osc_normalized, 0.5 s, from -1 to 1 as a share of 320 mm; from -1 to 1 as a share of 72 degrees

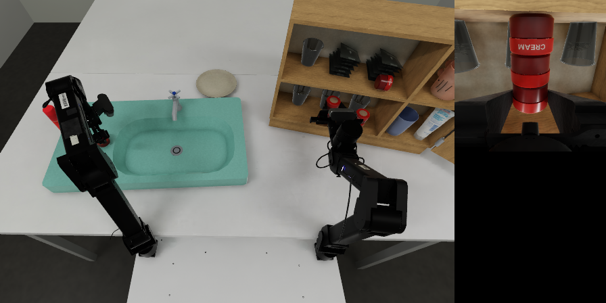R 451 -339 165, 100 -5 4, 5 100 0, 47. L 339 482 120, 13 5 -99, 82 55 13, 67. Camera -193 29 837, 54 1 -84, 1 -100 0

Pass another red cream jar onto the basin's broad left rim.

[-0.084, 0.007, 0.033, 0.002, 0.000, 0.000, 0.22, -0.088, -0.386, 0.150, -0.164, -0.100, 0.017, -0.56]
